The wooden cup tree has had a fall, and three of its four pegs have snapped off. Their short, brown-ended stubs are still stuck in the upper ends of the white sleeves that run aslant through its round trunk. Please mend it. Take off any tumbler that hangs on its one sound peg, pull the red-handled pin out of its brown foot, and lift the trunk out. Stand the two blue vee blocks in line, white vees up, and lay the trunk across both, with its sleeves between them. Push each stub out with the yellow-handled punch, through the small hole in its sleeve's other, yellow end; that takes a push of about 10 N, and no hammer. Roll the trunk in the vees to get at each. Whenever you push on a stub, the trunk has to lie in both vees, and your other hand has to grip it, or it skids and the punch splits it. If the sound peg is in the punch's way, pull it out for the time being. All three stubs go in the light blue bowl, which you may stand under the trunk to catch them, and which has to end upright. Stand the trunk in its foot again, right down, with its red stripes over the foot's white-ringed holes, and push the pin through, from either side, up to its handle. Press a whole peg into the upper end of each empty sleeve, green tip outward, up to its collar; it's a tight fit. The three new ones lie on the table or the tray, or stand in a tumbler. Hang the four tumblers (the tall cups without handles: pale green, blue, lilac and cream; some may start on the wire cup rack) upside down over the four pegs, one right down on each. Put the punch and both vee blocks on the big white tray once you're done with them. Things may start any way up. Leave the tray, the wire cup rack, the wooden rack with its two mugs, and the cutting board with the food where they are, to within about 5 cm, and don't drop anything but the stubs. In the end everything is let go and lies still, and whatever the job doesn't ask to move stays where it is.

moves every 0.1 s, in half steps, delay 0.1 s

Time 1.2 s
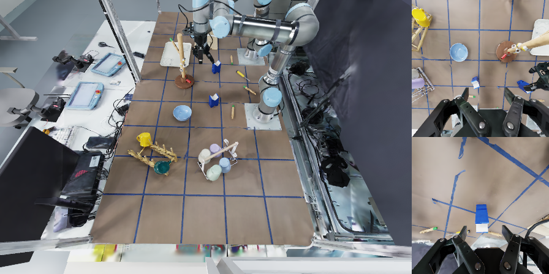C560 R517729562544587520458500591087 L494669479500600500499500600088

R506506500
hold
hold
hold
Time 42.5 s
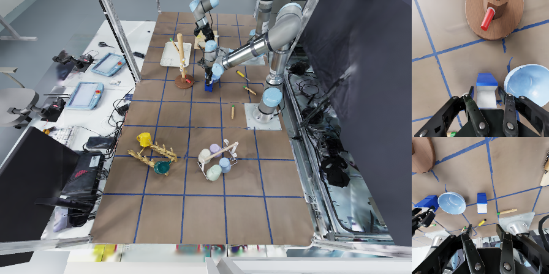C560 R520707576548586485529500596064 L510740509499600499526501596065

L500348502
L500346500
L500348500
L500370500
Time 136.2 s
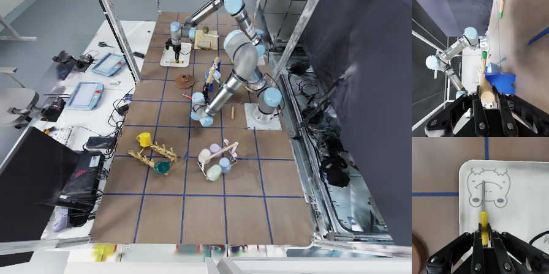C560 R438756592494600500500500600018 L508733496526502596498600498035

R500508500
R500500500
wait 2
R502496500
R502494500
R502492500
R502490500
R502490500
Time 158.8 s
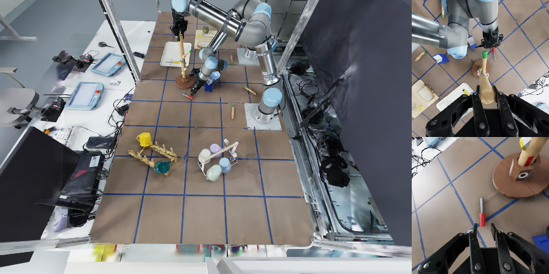C560 R479747483457590498551526582038 L460665529500600499434499425035

R486534490
R484536492
R482540497
R484534498
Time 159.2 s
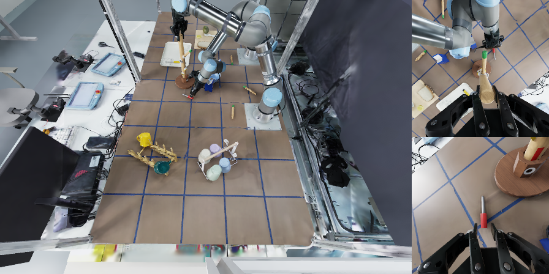C560 R477751482457590498551526582038 L460665529500600499434499425035

R486528498
R490518498
R494512500
R496508500500500500462
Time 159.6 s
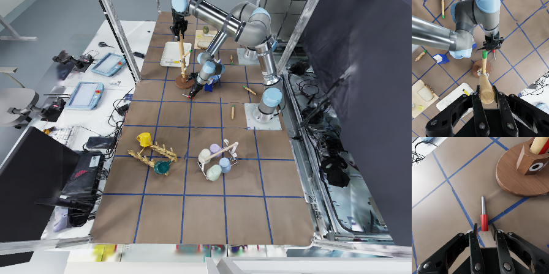C560 R475754481458591498551526582038 L460665529500600499434499425035

R498504500500500500462
R498504500500500500462
hold
R498502500500500500477
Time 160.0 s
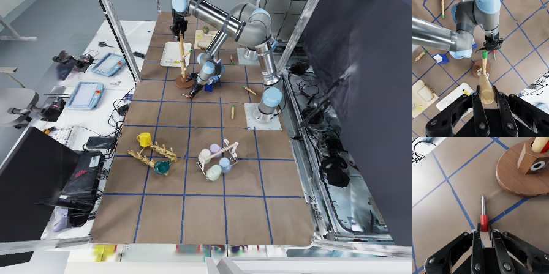C560 R475755481458591498551526582020 L460665529500600499434499425035

R498502500500500500482
R500502502500500500482
R500502502500500500482
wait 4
R502484500
R502468500
R502446500
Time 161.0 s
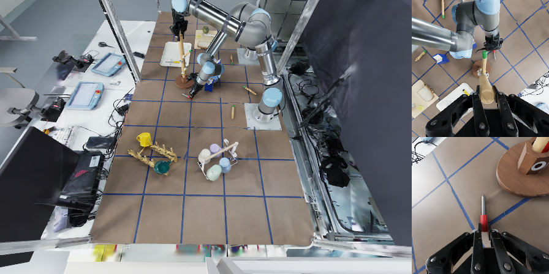C560 R475755481457590498551526582018 L460665529500600499434499425035

R500426498
R498420496
R498424496
R498440496
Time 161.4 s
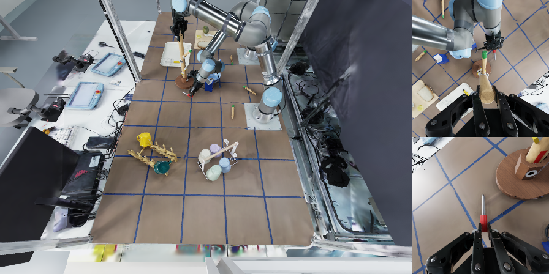C560 R475749482458591499552525582018 L460665529500600499434499425035

R500458496
R500472496
R500480496
R500486496
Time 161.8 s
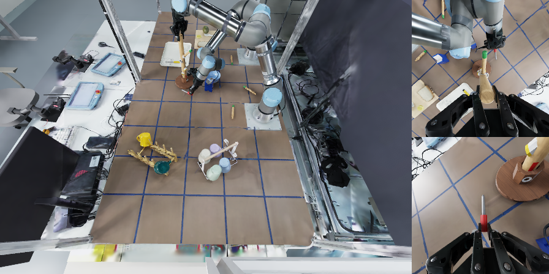C560 R475744482458591499552525582018 L460665529500600499434499425035

R500488496
R500490498
R500492498
R500496500
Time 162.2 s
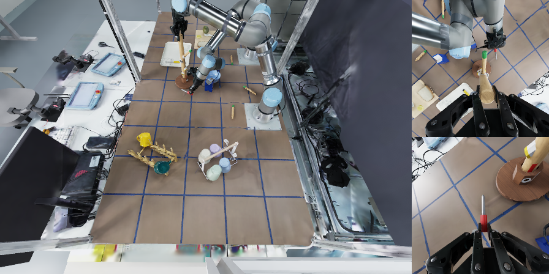C560 R475743481458591498551526582018 L460665529500600499434499425035

hold
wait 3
R508490510498504498490
R533456535490514494490
R570416570480526489490
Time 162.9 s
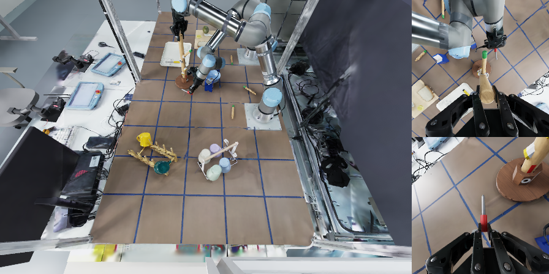C560 R475742481458590498552526581018 L460665529500600499434499425035

R609382607470540485490
R640368632463548481490
R652376635463550479490
R634404616471544483490
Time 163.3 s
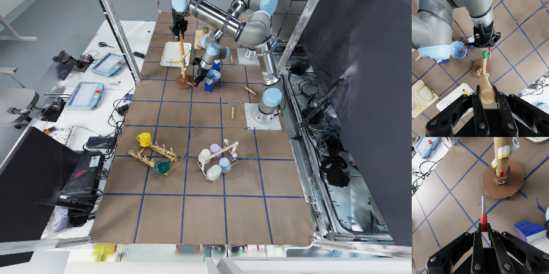C560 R486729492462592494564531570018 L460665529500600499434499425035

R596438581480530487490
R560466550488518492490
R531484527494510494490
R514494514498506498490
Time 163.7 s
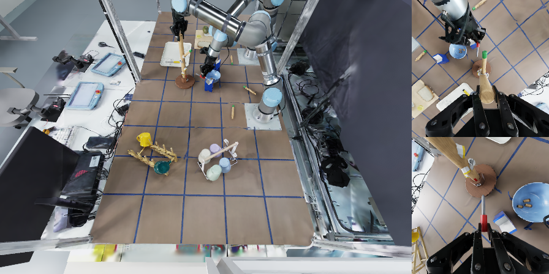C560 R499720503466593489575534557018 L460665529500600499434499425035

R506498508
R504500504
hold
hold
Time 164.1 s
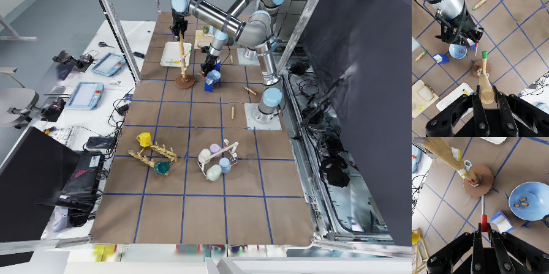C560 R501719504467594489577534555018 L460665529500600499434499425035

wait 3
R492504506496504496490
R471510529490520486490
R444518564477544473490
R411522605463572459490
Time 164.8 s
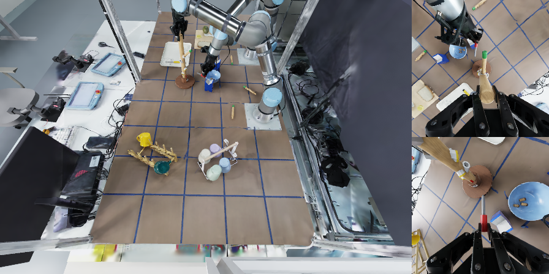C560 R500720506468594489579533552018 L460665529500600499434499425035

R384522646448600444490
R365514682436624432490
R354498710424644424490
R385490670440616440490
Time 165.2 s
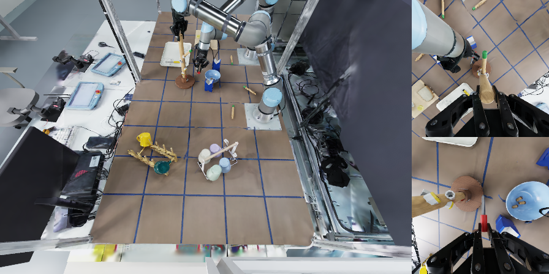C560 R487723521483596480597520513018 L460665529500600499434499425035

R383472684434622438490
R384456694432624436490
R380440710426630434490
R407448667440602450490
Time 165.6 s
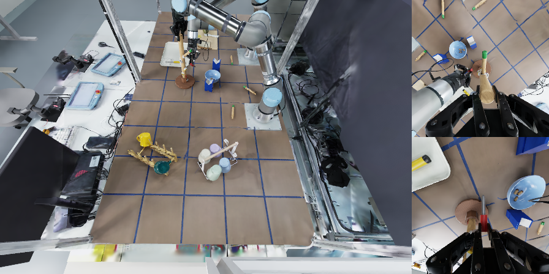C560 R473721544493591460591489460018 L460665529500600499434499425035

R413442665443596454490
R426444648449582462490
R442450622459566469490
R459462587471546479490
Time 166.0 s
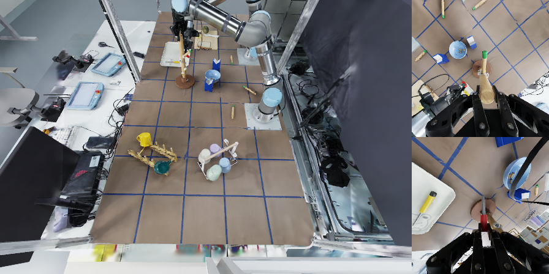C560 R462714564490581441562459433018 L460665529500600499434499425035

R474474555482528487490
R485484528490514492490
R492490514494508496490
R494494508
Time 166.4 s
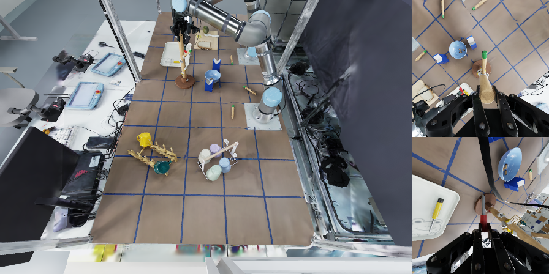C560 R458711572487576436549449429018 L460665529500600499434499425035

R496498504
hold
hold
hold
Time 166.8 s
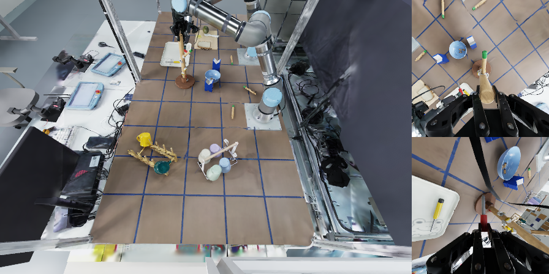C560 R458710573486575435547447429018 L460665529500600499434499425035

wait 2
R498504498
R488510492498504498490
R476520487494512494490
R459532477488520488490
R445546468481528483490
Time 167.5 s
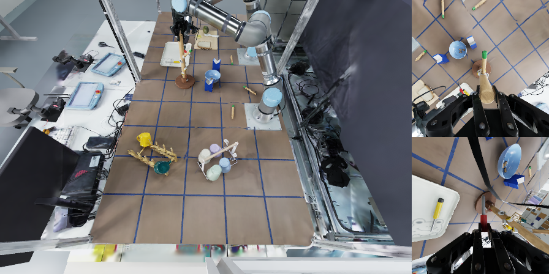C560 R456712572486574435545446429018 L460665529500600499434499425035

R433558460475536477490
R425570452471540471490
R422580446467544467490
R424588440463546463490
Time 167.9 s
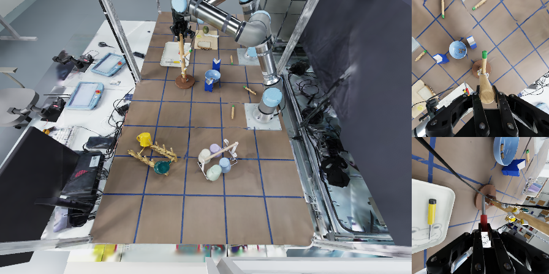C560 R449718568482569430530436429018 L460665529500600499434499425035

R428592436461546459490
R436596434459544457490
R446596434459540455490
R458596435459536455490
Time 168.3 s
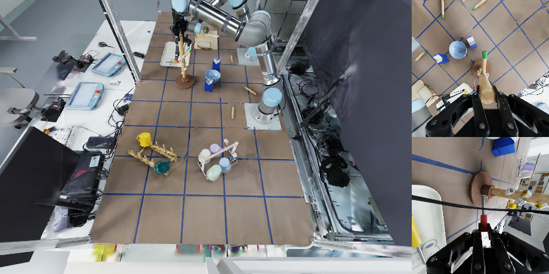C560 R440727562479562424509424435018 L460665529500600499434499425035

R468590439461532457490
R478584443465528459490
R487574450469524463490
R493560458475518469490
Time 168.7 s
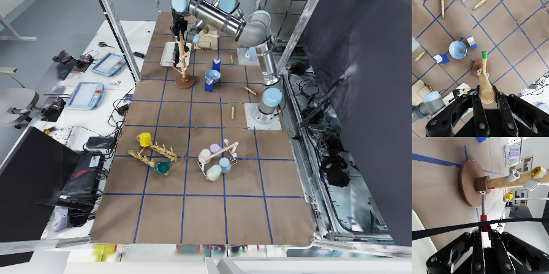C560 R435740553478552417483414451018 L460665529500600499434499425035

R497544470481512477490
R499528480488508486490
R500516488494504492490
R500508494
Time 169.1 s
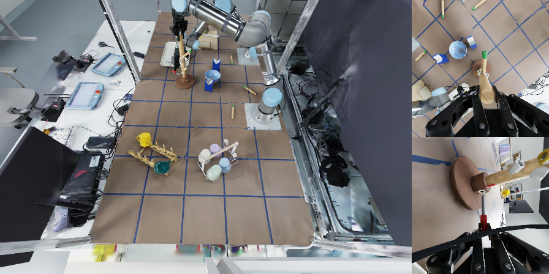C560 R434746550478547415471413460018 L460665529500600499434499425035

R500504496
R502502498
hold
hold
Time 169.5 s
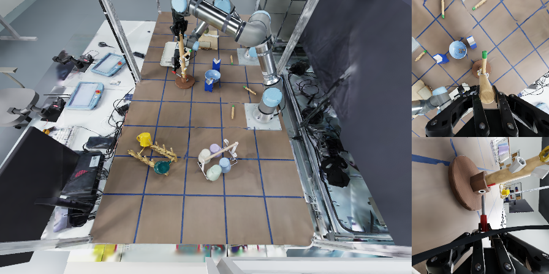C560 R434747549477546414470413461018 L460665529500600499434499425035

hold
R502500500
R504500502
R506500504
R506498504
R506498506
R504496506500502502490
R504496506
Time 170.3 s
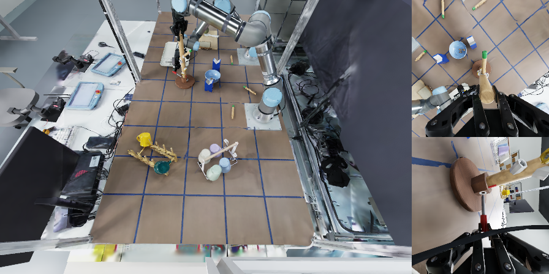C560 R435747549478546414469413461018 L460665529500600499434499425035

R504494506
R502494504
R500494504
R500494504
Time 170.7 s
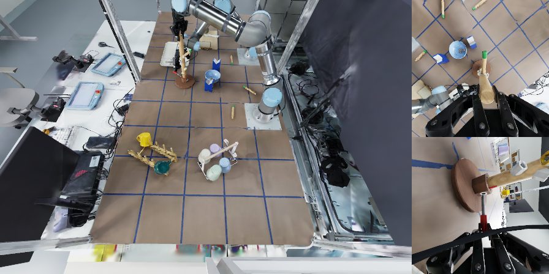C560 R436747549477546414469413461018 L460665529500600499434499425035

R498494502
R498494502
R498496502
R498496502
hold
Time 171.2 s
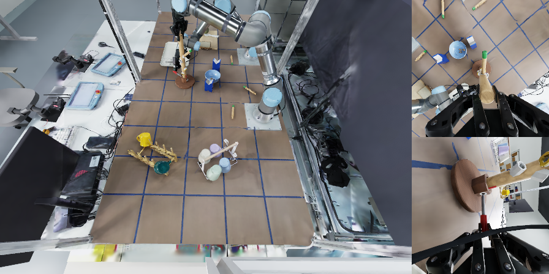C560 R436747550477546414470413461018 L460665529500600499434499425035

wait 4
R502502498
R504502496
R506502494
R508502494
R510502492
R510502492
